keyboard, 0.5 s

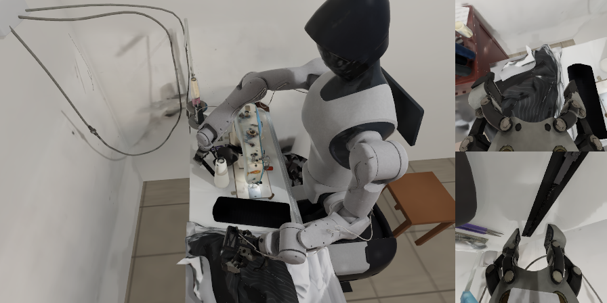R -157 1095 895, -22 96 15, -58 -1 -81, 52. L -8 883 319, -79 59 14, 18 1 98, 121. Camera 1108, -1 75 66, 100 1 0

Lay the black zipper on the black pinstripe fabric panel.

R> x52
